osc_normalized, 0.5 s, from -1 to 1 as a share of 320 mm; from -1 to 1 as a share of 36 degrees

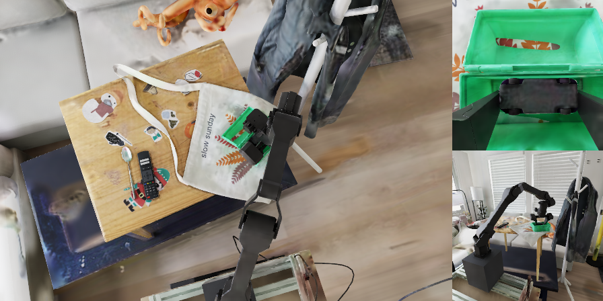R 435 -209 60, 28 18 -94, 54 -84 0, 67. Camera 113 -19 1105, 29 -7 -96, -26 -96 0

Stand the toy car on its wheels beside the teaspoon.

[-0.011, 0.008, 0.096, 0.000, 0.000, 0.000, -0.42]
